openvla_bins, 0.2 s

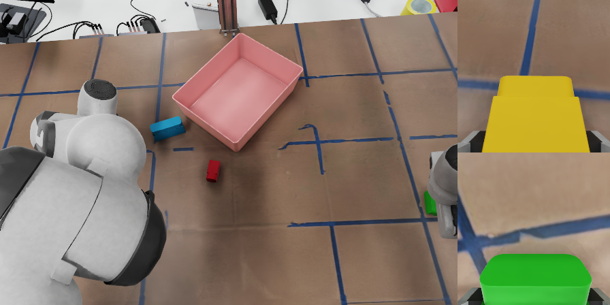R 550 131 767, 39 43 81, 16 -90 40, 62. L -418 -25 894, -45 43 79, -14 -90 41, 61. Camera 804, -6 -41 -91

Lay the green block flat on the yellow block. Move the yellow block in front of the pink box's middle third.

115 121 113 129 133 140 69 129 121 111 129 138 147 65
